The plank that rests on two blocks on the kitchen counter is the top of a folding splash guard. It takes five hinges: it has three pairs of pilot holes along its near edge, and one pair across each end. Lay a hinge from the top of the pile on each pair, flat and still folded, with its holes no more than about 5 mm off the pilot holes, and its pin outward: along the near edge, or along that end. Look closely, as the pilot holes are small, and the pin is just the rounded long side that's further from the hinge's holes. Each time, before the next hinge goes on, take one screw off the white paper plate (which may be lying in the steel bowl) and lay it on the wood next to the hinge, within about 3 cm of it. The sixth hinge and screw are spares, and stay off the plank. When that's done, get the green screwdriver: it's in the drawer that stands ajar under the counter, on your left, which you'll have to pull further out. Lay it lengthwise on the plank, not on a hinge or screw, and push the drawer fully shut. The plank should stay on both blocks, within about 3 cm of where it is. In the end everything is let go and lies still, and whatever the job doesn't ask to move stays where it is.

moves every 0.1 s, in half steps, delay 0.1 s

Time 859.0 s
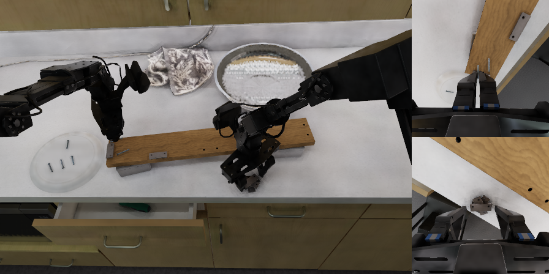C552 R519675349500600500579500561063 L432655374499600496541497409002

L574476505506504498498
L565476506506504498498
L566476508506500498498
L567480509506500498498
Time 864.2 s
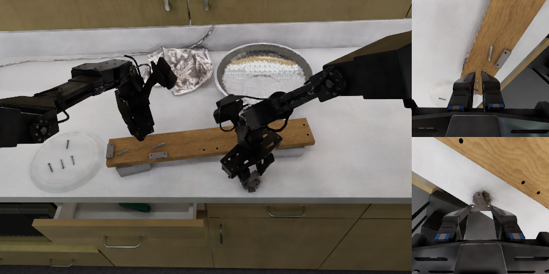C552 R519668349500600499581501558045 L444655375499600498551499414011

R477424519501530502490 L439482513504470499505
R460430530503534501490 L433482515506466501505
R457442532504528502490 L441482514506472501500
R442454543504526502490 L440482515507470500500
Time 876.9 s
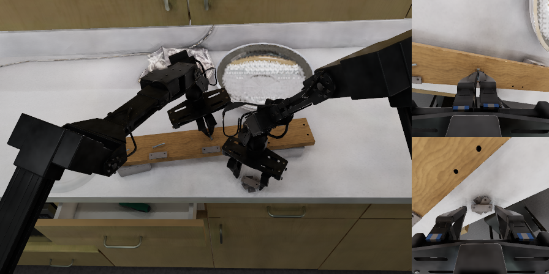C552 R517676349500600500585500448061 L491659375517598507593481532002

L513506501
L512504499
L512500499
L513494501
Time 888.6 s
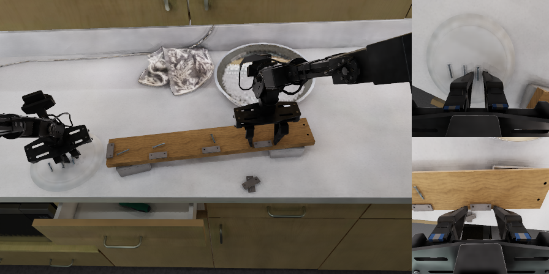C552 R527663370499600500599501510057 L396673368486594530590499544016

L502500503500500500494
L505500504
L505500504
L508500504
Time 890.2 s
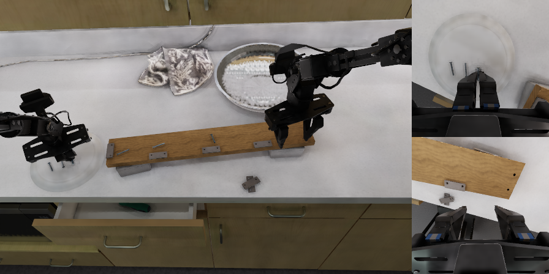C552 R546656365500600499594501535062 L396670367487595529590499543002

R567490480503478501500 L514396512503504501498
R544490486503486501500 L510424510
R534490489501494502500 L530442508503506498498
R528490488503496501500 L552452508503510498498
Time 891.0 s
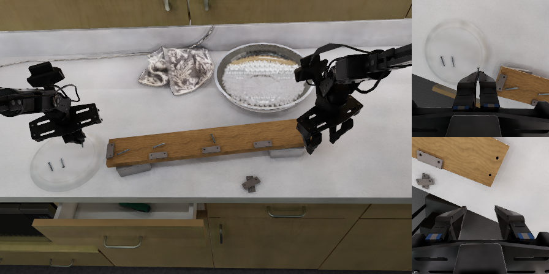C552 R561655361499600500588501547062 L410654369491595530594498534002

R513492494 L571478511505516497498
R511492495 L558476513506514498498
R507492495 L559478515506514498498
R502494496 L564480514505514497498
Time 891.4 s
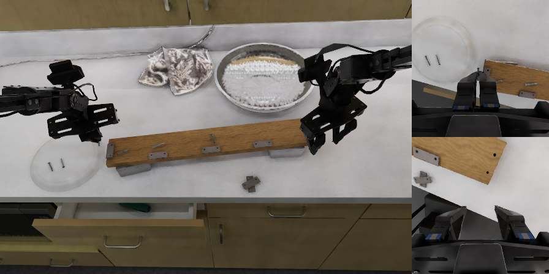C552 R562655361499600500588501548062 L421654369496595530597496526002

R501492497 L575480516505516497498
R501492497 L559480515505514497498
R501496497 L559480518506514498498
L564482519508514497498
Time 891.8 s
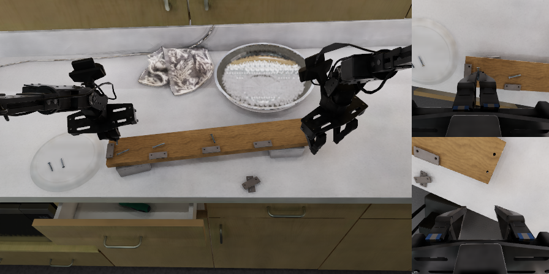C552 R562654360499600500588501547062 L433653370500595531598494517002

L574484519507516495498
L560488517505514497498
L561492514505514497498
L564492514505514497498
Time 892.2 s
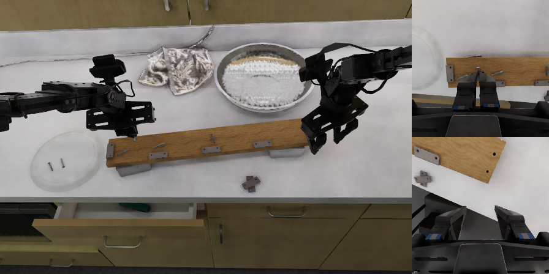C552 R562654360499600500588501547062 L444652371505594533599492507002

L576494515505516497498
L561492514506512498498
L561492514506512498498
L565492516505514497498
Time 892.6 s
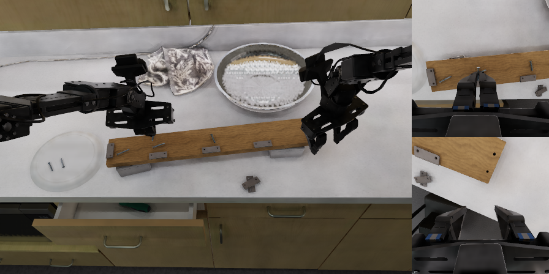C552 R562654360499600501588501548062 L456652372509594534600491499002

L576492518507516495498
L561492514505514497498
L561492514506514498498
L566492518508514497498
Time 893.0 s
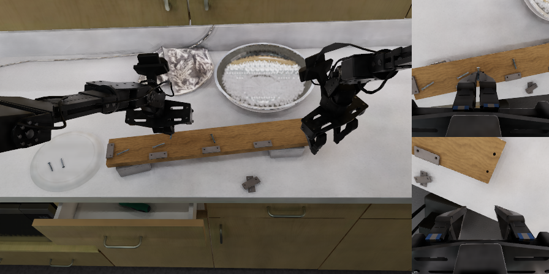C552 R562654360499600501588501548062 L467652374514593535599489489002

L579492516508516497498
L561488514505512497498
L562488513507514495498
L565490516508514497498
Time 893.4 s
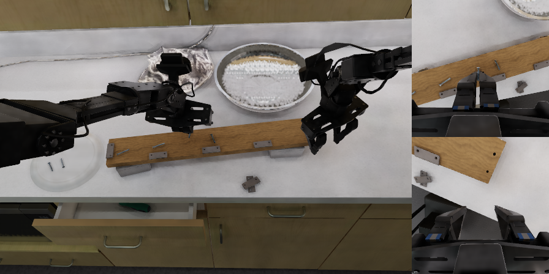C552 R562654360499600501588501548062 L479653374518592535597488480002

L577488520509516496498
L564488514508512497498
L565488513508514497498
L570488517508514497498
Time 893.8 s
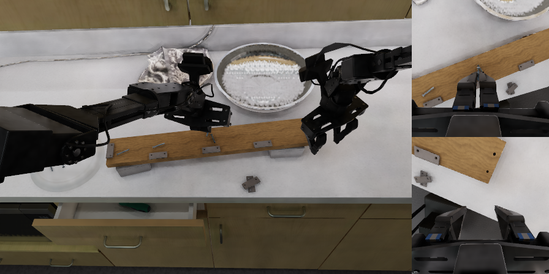C552 R562654360499600501588501548062 L491653376523590536595488471002

L580486517509516496498
L586486516509516496498
L589486516508514497498
L564484514506510498498
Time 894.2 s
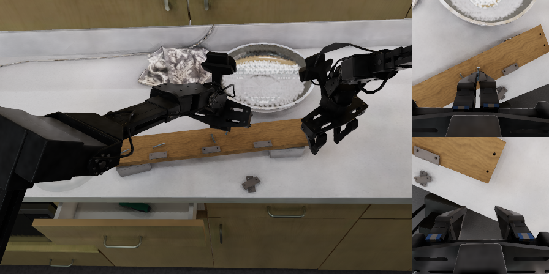C552 R562654360499600501588501548062 L504653377527589537592488462002

L556484514506506498498
L559484518508504497498
L560484519508504497498
L556486514505504497498
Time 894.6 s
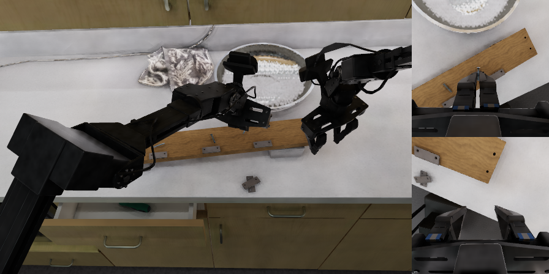C552 R562654360499600501588501548062 L515654378529588537590488458002

L536482514
L524492513
L517498517
L511498516
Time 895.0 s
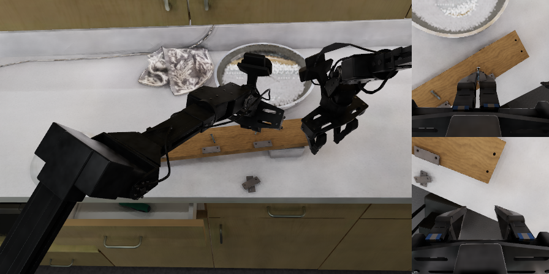C552 R562654360499600501588501548062 L521656378530588537589488456002

L511496512
L509494513
L510494510
L508492511
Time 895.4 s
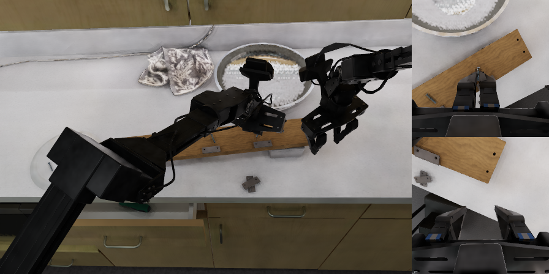C552 R562654360499600501588501548062 L522659378530588537589488456002

L506494513
L506490515505498497498
L505490514505498497498
L504492512
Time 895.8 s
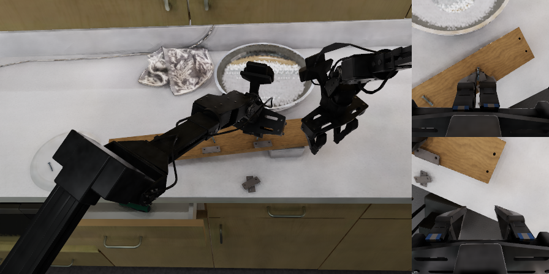C552 R562654360499600501588501548062 L523661378530588537589488456002

L502492510
L502492510
L502490510
L501492509
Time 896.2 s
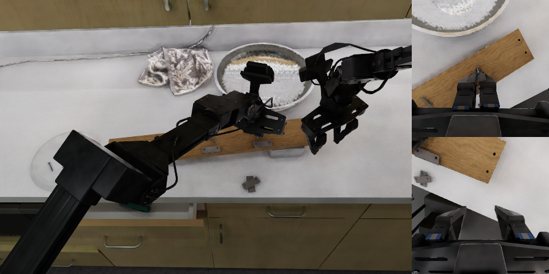C552 R562654360499600501588501548062 L523661379530588538589488456002

L501490509
L500492507
L500492507
L500492507
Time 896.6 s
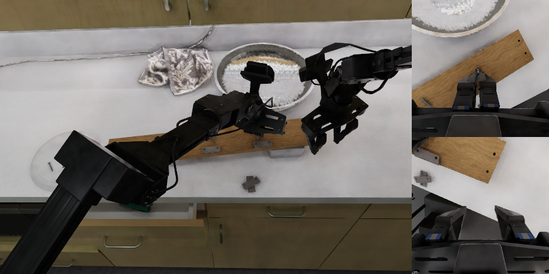C552 R562654360499600501588501548062 L523661379530587538589488456002

L501492504
L499492503
L499492503
L499492503
L499494503
L499494503
L499494503
L499494503
L499494503
L499494503
L501494502
L501494502
L501494502
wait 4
L501496502500500500514
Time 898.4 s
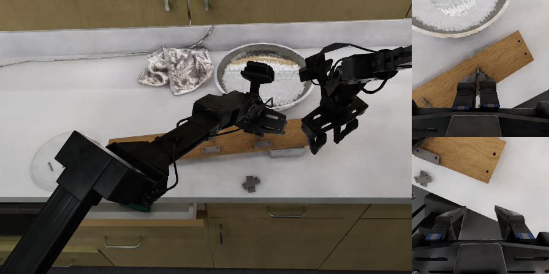C552 R562654360499600501588501548062 L523661379530587538589488456003

L501496502500500500505
hold
hold
hold
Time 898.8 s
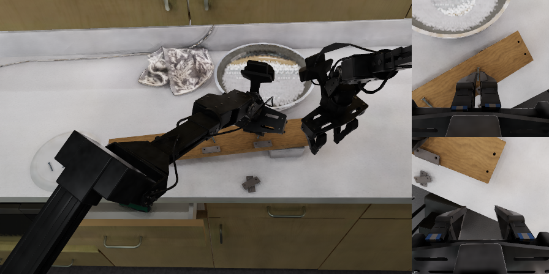C552 R562654360499600501588501548062 L523660379530587538589488456005

hold
hold
L499502498500500500507
L500500500500500500507
L496478498500500500505
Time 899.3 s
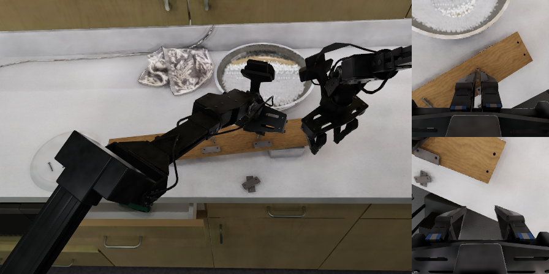C552 R562654360499600501588501548062 L524660380530587539589488456008

L492456498
L462456495
L437470490498496501500
L414486492497494502500
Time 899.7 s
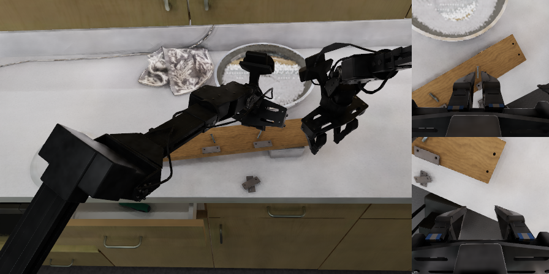C552 R562654360499600501588501548062 L521653379531587539589488456011

R488500496 L405498493494490502500
R471500493 L404504491494488502500
R460502489 L409508488494488502500
R463502489 L436510488496494501500
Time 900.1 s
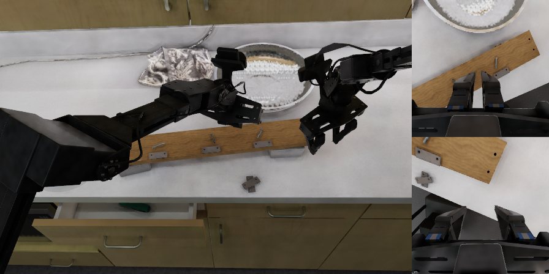C552 R561654360499600501588501547062 L506651378528588539592487462011

R449502487 L435512487494490502500
R436502481 L428512484492486503500
R419502478 L414510484491482504500
R436502481 L433512488492488503500
